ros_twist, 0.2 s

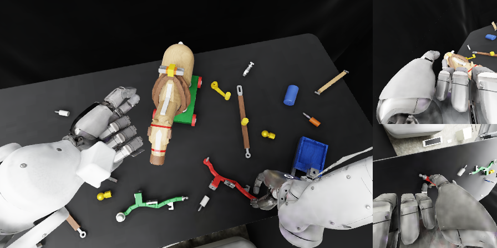R 259 -158 24, -25 32 -91, -68 62 40, 19, tips -38 -87 192, -36 -111 193, -18 -80 94, 2 -81 88, 23 -81 82. L 472 87 343, 60 -80 3, 3 -2 -100, 19, tips -38 85 193, -37 111 193, -17 77 97, 3 78 91, 24 78 85. Camera 265 36 727, 33 -7 -94, -21 -98 0

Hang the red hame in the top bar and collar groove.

right_twist: {linear: {x: -0.011, y: 0.015, z: -0.022}, angular: {x: 0.00, y: -0.02, z: -0.03}}
right_gripper: {position: 0.016}
right_thumb: {thumb_x: 0.003, thumb_y: -0.006, thumb_z: -0.003}
right_index: {index_x: 0.002, index_y: 0.008, index_z: -0.003}
right_middle: {middle_x: 0.000, middle_y: 0.000, middle_z: 0.000}
right_ring: {ring_x: 0.000, ring_y: 0.000, ring_z: 0.000}
right_little: {little_x: 0.000, little_y: 0.000, little_z: 0.000}
left_twist: {linear: {x: 0.000, y: 0.000, z: 0.000}, angular: {x: 0.00, y: 0.00, z: 0.00}}
left_gripper: {position: 0.021}
left_thumb: {thumb_x: 0.000, thumb_y: 0.000, thumb_z: 0.000}
left_index: {index_x: 0.000, index_y: 0.000, index_z: 0.000}
left_middle: {middle_x: 0.000, middle_y: 0.000, middle_z: 0.000}
left_ring: {ring_x: 0.000, ring_y: 0.000, ring_z: 0.000}
left_little: {little_x: 0.000, little_y: 0.000, little_z: 0.000}
